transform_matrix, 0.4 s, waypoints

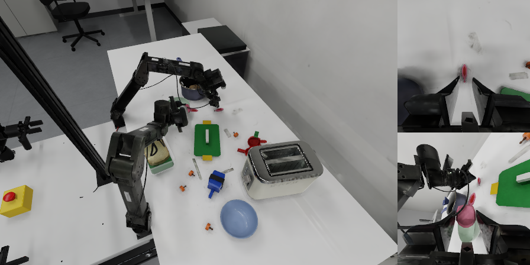R 328 91 128, 76 54 -35, 0 -54 -84, 44. L 523 136 56, 43 -6 -90, -13 -99 1, 29. Camera 123 -568 798, 24 58 -78, 92 -39 0
right matrix: 0.644 -0.002 0.765 0.328 -0.643 -0.542 0.541 0.091 0.414 -0.840 -0.351 0.128; gripper: 0.044
left matrix: 0.895 -0.129 0.426 0.523 -0.114 -0.992 -0.061 0.136 0.431 0.006 -0.903 0.056; gripper: 0.029

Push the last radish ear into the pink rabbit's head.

right matrix: 0.651 0.004 0.759 0.327 -0.639 -0.536 0.552 0.092 0.409 -0.844 -0.346 0.129; gripper: 0.000
left matrix: 0.895 -0.128 0.427 0.543 -0.113 -0.992 -0.061 0.135 0.431 0.006 -0.902 0.016; gripper: 0.030
